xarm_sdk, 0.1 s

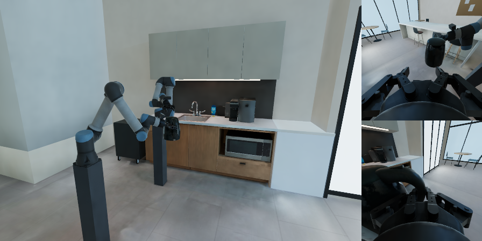R 529 -140 206, 73 58 -36, 61 -79 -1, 23. L 336 210 286, 63 -61 -48, -70 -71 -1, 75. Camera 1099 -1557 611, -33 92 -22, 94 34 0
right.set_servo_cartesian([529.3, -140.3, 205.9, -177.7, -69.1, 35.8])
right.set_gripper_position(225)
left.set_servo_cartesian([336.4, 210.0, 285.7, -179.2, -61.4, -45.2])
left.set_gripper_position(751)

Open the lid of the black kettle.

right.set_servo_cartesian([512.1, -66.7, 206.6, -177.7, -69.3, 44.2])
right.set_gripper_position(0)
left.set_servo_cartesian([334.9, 139.2, 282.6, -178.3, -72.9, -46.5])
left.set_gripper_position(750)
